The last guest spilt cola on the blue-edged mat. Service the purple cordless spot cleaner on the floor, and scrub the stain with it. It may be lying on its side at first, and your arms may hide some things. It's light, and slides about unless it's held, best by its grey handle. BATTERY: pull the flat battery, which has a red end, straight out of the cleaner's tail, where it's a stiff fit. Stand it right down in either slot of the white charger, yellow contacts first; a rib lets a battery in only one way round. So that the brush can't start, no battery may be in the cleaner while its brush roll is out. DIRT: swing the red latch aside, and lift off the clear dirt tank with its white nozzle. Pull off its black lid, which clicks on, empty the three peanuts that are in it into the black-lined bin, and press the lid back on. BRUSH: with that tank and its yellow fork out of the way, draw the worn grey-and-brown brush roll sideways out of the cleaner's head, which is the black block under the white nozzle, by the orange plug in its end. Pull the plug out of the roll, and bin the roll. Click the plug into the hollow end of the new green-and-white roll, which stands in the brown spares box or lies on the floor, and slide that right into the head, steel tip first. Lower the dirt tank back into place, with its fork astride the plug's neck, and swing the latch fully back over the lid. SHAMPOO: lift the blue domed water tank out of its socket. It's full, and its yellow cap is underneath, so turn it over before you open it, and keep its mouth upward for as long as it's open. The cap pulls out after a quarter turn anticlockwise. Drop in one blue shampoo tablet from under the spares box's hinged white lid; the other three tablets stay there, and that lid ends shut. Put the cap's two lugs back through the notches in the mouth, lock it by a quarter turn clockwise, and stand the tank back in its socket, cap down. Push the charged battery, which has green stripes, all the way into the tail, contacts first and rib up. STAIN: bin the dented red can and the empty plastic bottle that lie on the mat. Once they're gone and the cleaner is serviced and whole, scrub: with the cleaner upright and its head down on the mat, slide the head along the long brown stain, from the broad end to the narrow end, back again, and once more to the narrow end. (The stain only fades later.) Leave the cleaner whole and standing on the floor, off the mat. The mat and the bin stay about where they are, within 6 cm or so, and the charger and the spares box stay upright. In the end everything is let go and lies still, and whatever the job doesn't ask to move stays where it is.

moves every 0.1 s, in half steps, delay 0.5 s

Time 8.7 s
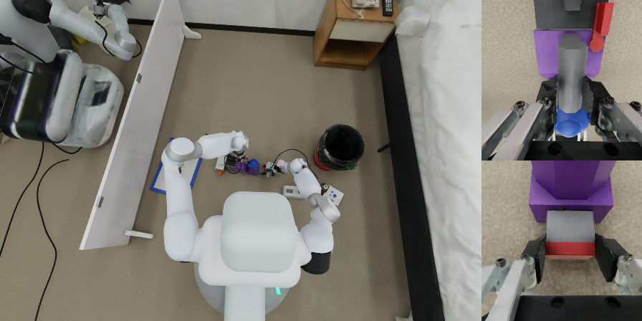C572 R534871359435575513520501598046e595764274 L503841366511599497522501598024e433712328

L496502503
L496502503
L496502503
L496502503
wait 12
R505500498
R513500497
R521502495
R528502494 L496502503
R546502490 L495502502
R564504486 L492502503
R579508482 L487504503
R583512482 L479506505
R561514487 L479506505
R548500489 L480504503
R557486486 L480504503
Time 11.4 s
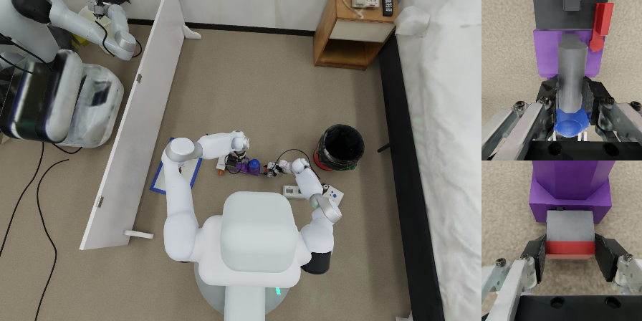C572 R537870358434574513519500598046e596764274 L505840365512599497522500597024e433712328

R553476489 L482504504
R522470496 L487502504
R497480496 L487502503
R500496496 L489502503
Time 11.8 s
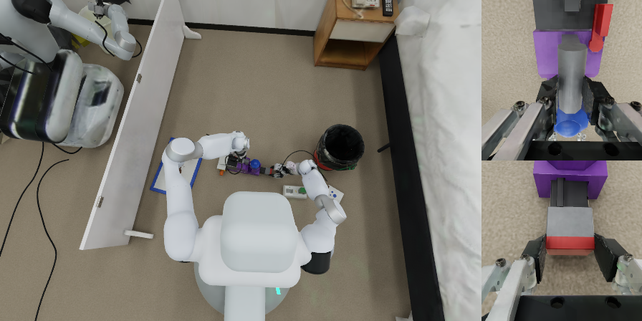C572 R547870356434574513519500598046e601762272 L505840365513599497523500597024e434712328

R501504494 L489502503
R502504496 L487502503
R502504496 L487502503
R502504496 L489502503
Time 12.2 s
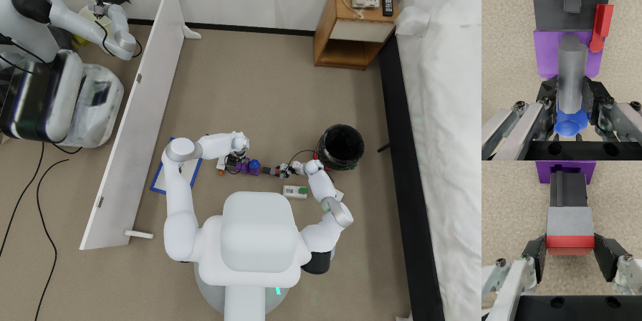C572 R555865355435575513520500598046e606760269 L504841365512599497522500597024e433712328

R502504496 L489502503
R502504496 L487502503
R502504496 L487502503
R501504498 L489502503
L489502503
L487502503
L487502503
L489502503
R505474491509490491490 L492502503
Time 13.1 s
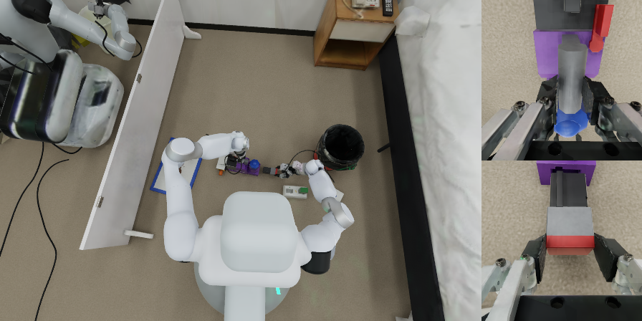C572 R555865355435575513520501598046e607760268 L504841365512599497522500597024e433712328

R511446483516478481490 L497500501
R515424476523468473490 L496500503499498502521
R511414474527464469490 L495500502500500500521
R509420466528460467490 L497500501500500500518
R509428466528460467490 L502500496498500499506
R509440466528462467490 L504500497
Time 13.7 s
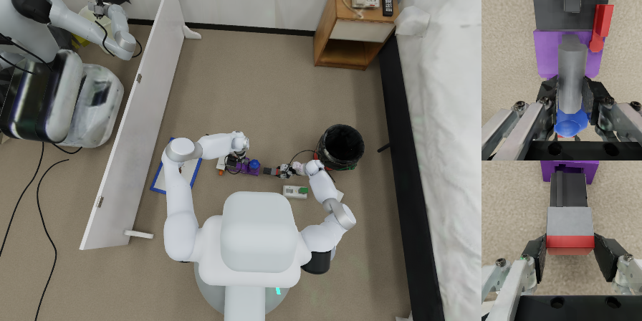C572 R557862353439578513516497599046e610758266 L504841365512599497522500597024e433712328

R511446465526462466490 L504498497
R510454463525462468490 L502474496
R512460463525462468490 L500452496
R515472463526462466490 L488424505498500495500
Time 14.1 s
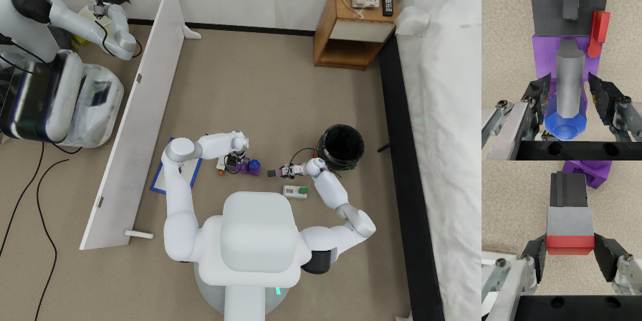C572 R563847348455588515488478597046e623747258 L503841366511599498522500598043e433712328

R512476463526462466490 L479408510497500492500
R511484461525462468490 L453464530496500482460
R513488462525462468490 L440526539493502474460
R515496458524464467490 L437574526494498486468
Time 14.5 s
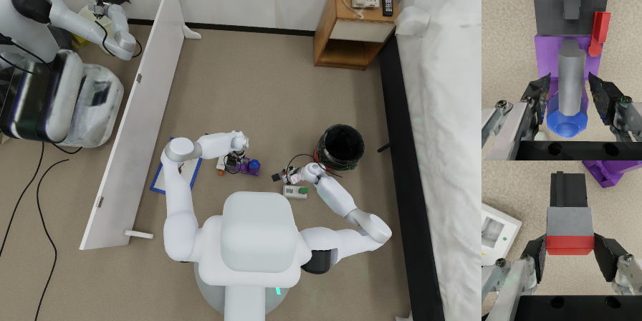C572 R567838342474594523456467584046e632737252 L502839366511599497522500598043e432710328

R512500459524464467490e508482471 L468582519497496494488
R512508459525464468490e506486471 L503564504
R514512460525464470490 L506548501
R518518457521464468490 L511528501
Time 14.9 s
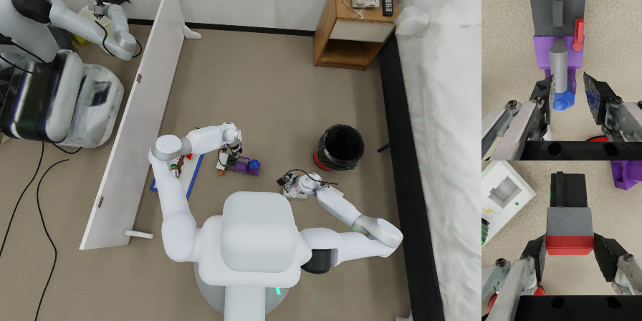C572 R572833337490592537427467560046e637729247 L496828371521598495524499597022e424704326

R518520462524466467490 L513522497
R513520466518474473490 L509510509
R514522469512480481490 L506502519
R506510488507490490490 L507498526
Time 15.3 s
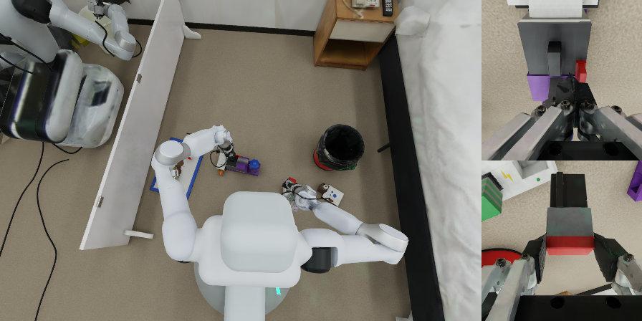C572 R577833331500584554408479533046e639725242 L490843373526596493522501597000e423714324

R505506494 L511496531
L519496528
L525496526
L530498520
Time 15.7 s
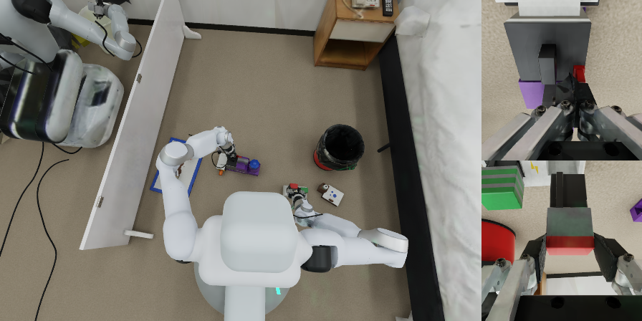C572 R579836325503574567400496509046e639724239 L491847374526596493523501597000e427718325

L535496516
L530496507
L526496502
L507484499
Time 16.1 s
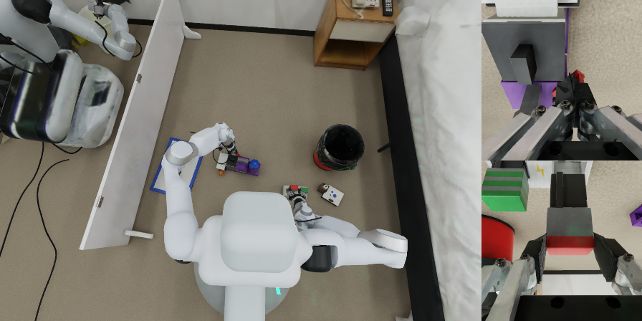C572 R580837323504573568400499506046e639724239 L493847380525596494523500597000e432719326

L496470498
L479450496497500496500
L470440489497500494500
L435470464497500485500e401480474
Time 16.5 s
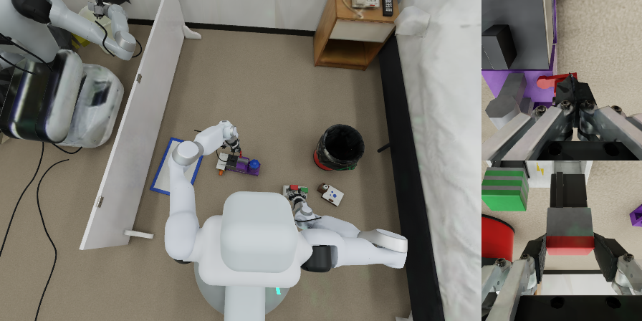C572 R580837323504573568400499506046e639724239 L498847383526596494523500597000e437720326

L409502442495500479500e383502455
L411520441493500483540
L446510456494502486540
L484500478498502490540
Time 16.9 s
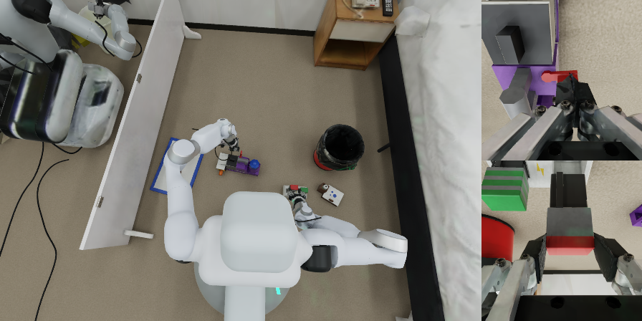C572 R580837323504573568400499506046e639724239 L495840382527596493522501597000e431717326

L495498493499498497540
L509496496499500497540
L507496499498500499540
L507496499498500499534
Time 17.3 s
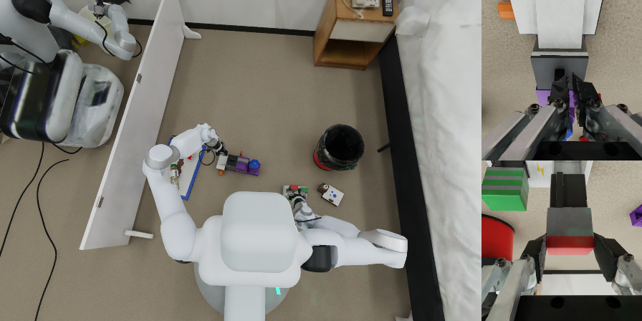C572 R580837323504573568400499506046e639724239 L478840374537592491523501597017e413715319

L507496499499500497520
L505496498501500498509
L504496500
L503498499
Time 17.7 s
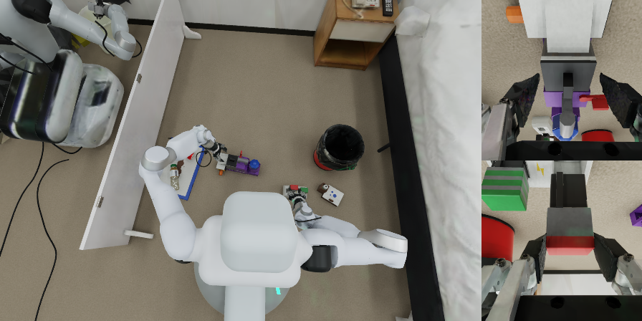C572 R580837323504573568400499506046e639724239 L475841372539591491523500597073e410716318

L503498499
L503496499
L504496500
L503498499
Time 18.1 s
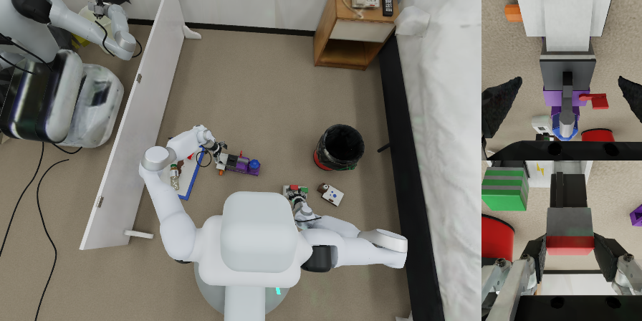C572 R580837323504573568400499506046e639724239 L476840372540591491523500597100e410716318

hold
L503498499
L504496502
L514518498
L526540493496500498500
L534554486
L531556491
L527552496
L527546496
L521534499
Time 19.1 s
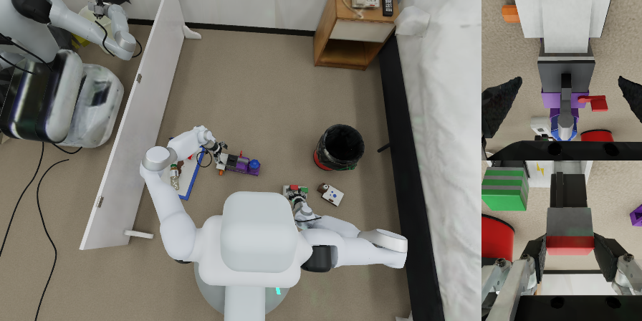C572 R580837323504573568400499506046e639724239 L477843372540591491523500597100e412717318

L516524499
L508510502499500497460
L506502501499500497460
L506498501500500500460
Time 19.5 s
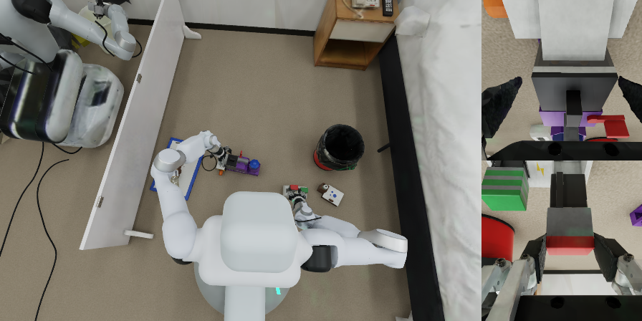C572 R580837323504573568400499506046e639724239 L483855370540591489523501597100e419725319

L507498499500500500460
L507496499498500499460
L505498498498500499460
L505488498
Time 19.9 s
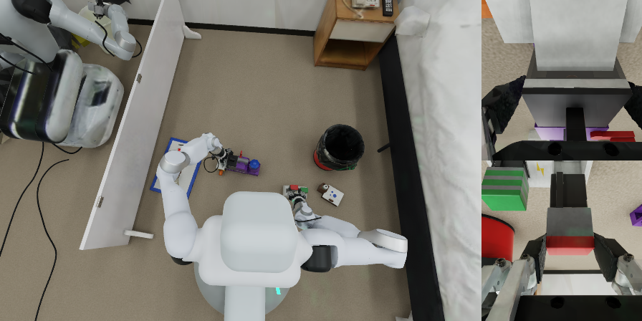C572 R580837323504573568400499506046e639724239 L485859369540591489523501597083e423729319

L505478498
L507468499
L509462500
L509456500
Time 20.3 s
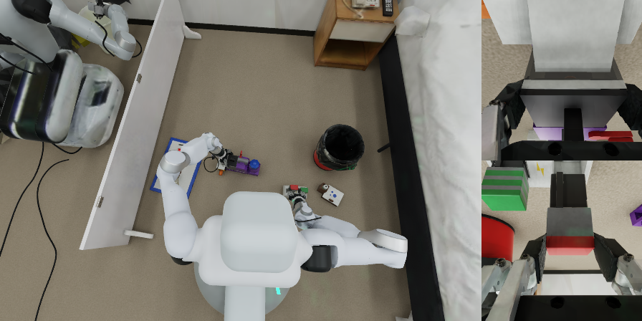C572 R580837323504573568400499506046e639724239 L485859370540591490523501597076e423729319

L508452502
L503446504
L498442504
L491456504
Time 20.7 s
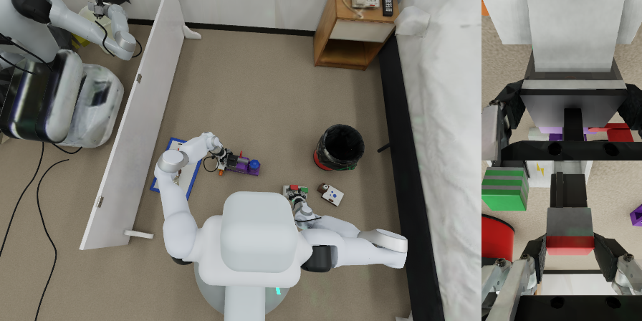C572 R580837323504573568400499506046e639724239 L484856369540591489523501597076e421727319

L490470506
L496482503
L504488505
L508490502
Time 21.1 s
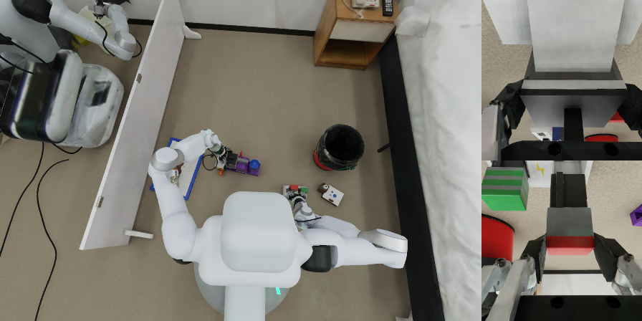C572 R580837323504573568400499506046e639724239 L483848369539591489523502597076e417721319

L509492500
L508492502
L508492502
L508492502
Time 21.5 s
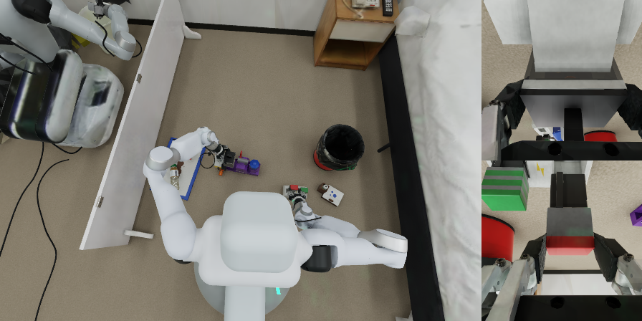C572 R580837323504573568400499506046e639724239 L480844370539591489523502597076e413718319

L508492502
L508492502
L507492504
L505494503
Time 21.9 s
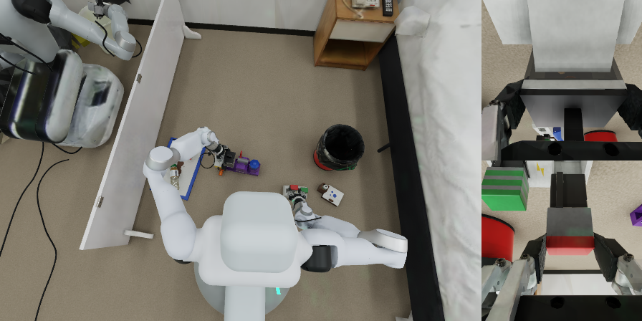C572 R580837323504573568400499506046e639724239 L480844370540591489523502597076e413718319

L504498500
L503500499
hold
L488490467500502500490
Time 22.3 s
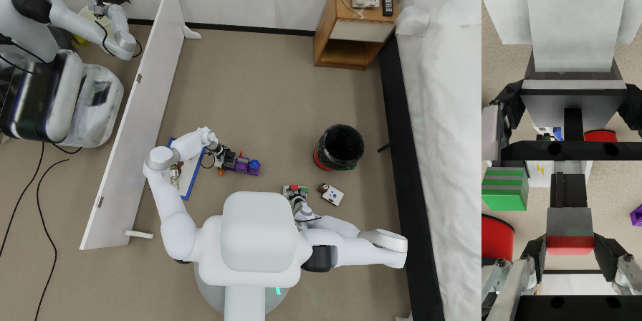C572 R580837323504573568400499506046e639724239 L481843370540591489523502597076e413718319

L473480434500504500490
L468478396500508500490
L482478374498510499490
L519490363498512499490
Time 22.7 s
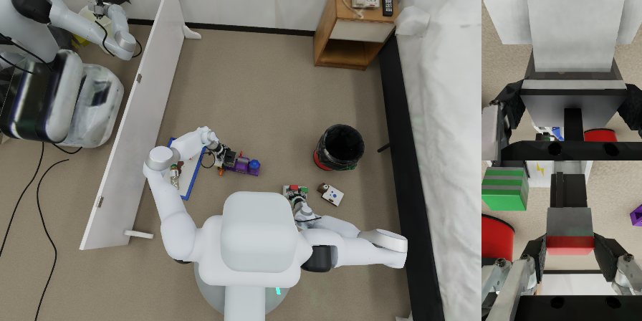C572 R580837323504573568400499506046e639724239 L481843370540591489523502597076e412717318

L545504370499514497490
L577528391499514497490
L589550415498512499490e549528532
L602564442498512499490e577542547
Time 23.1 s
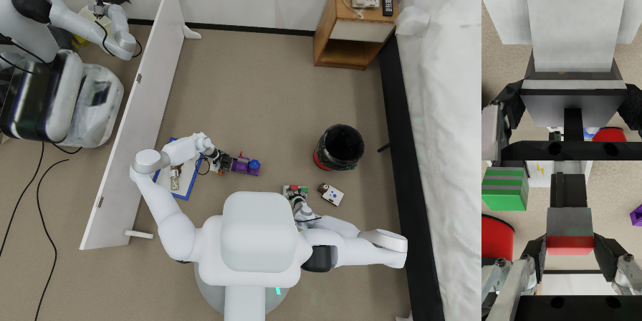C572 R580837323504573568400499506046e639724239 L475839357540591489526501597076e402713313

L599570461499508502490
L570570482501504503490
L549562492
L519548503
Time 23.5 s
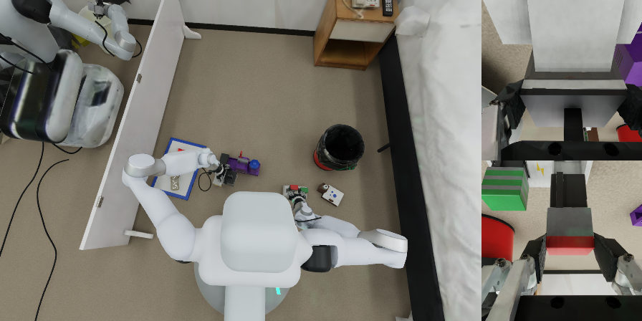C572 R580837323504573568400499506046e639724239 L486842335540591486533500594076e399713310

L505534503e528510510
L496522503e520498510
L496514500
L496508503
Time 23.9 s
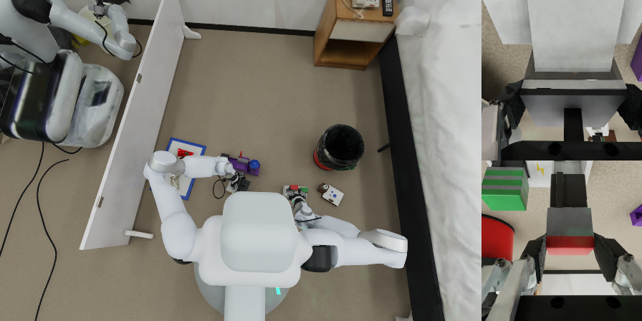C572 R580837323504573568400499506046e639724239 L504855327539591483539501592076e414722318

L498504499
L500504496
L500504496
L500502496
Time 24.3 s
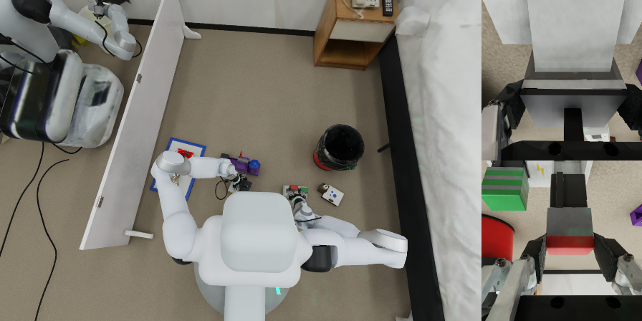C572 R580837323504573568400499506046e639724239 L506861328539591483539501592076e420725319

L500502496
L499502497
L499502497
L499502497
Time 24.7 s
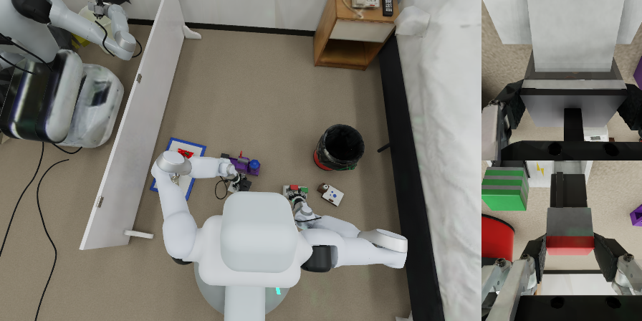C572 R580837323504573568400499506046e639725239 L506861328538591484538500592076e420726319

L499502497
L499502497
L499502497
hold
R499506502
R499514502
R496518503501500503490
R496518503
R500524500
R499528497
R502526496
R499522497
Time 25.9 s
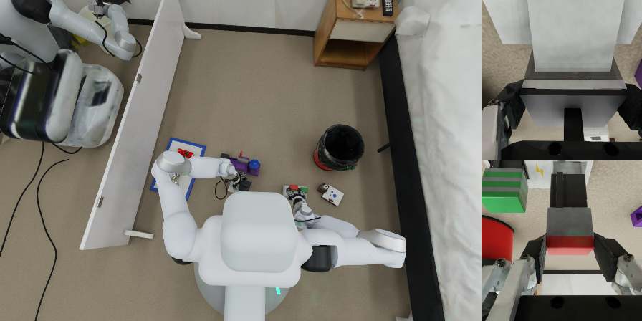C572 R580839324503573569400499506046e638726239 L506861328538591484538500592076e420726319

R499524497
R499528497
R502532496
R500530496
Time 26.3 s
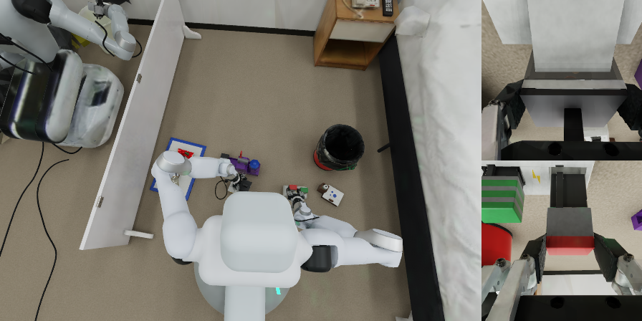C572 R580843325503572569400498506046e637729239 L506861328538591484538500592076e420726319

R500530496
R499530497
R500520496
R499508497
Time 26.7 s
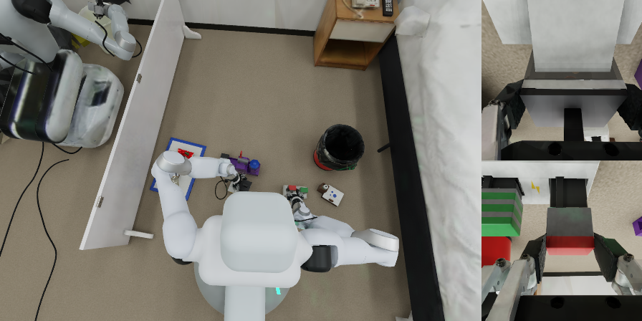C572 R580847325503572569400498506046e636732239 L506861328538591484539500592076e420726319

R500506496
R500506496
R500506496
R500506496
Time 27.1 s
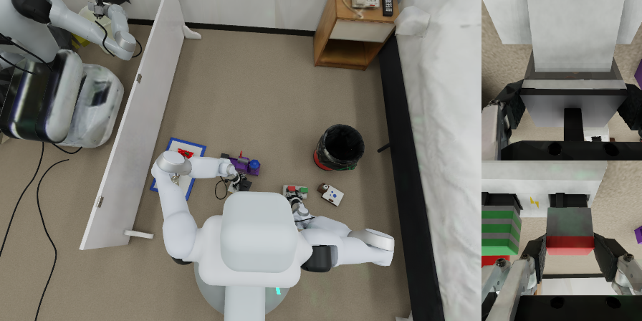C572 R580852325503572569400498506046e634735239 L506861328538591484539500592076e420726319

R500506496
R500506496
R500506496
R501506494
R501506494
R500506496
R500506496
R500506496500500500515 L500500500500500500526
R500506496500500500515 L500500500500500500526
R501506494498500499512 L498500499500500500523
R498504495 L498500499500500500508
R498504495
R498504495
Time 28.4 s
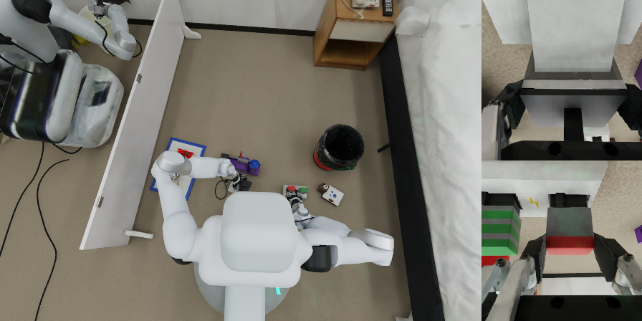C572 R580852325503572569400498506046e634735239 L506861328538591484538500592076e420726319

R498504495
R498504495
R497502496
R499502497
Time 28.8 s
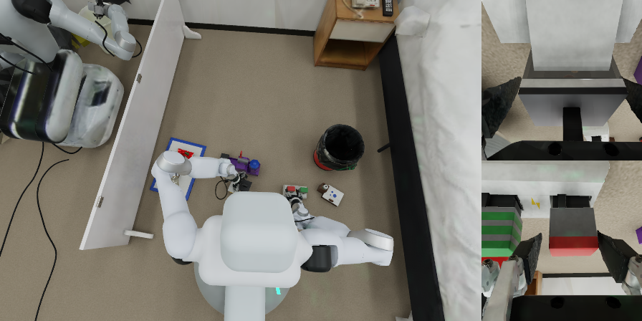C572 R580853325503572569400498507059e634735239 L506861328539591484538500592100e420726319

R499484484
R498466470
R488442467503488504500 L492484503
R475426469506476505500 L484466505
R452428484509462505500 L477448513
R423436496510450507500 L477440513e472446506
R402454506512446508540 L485432508500500504500e480440508
R395466511512446506540 L492428503503502508500
R381490513512446506531 L514438491507502513460
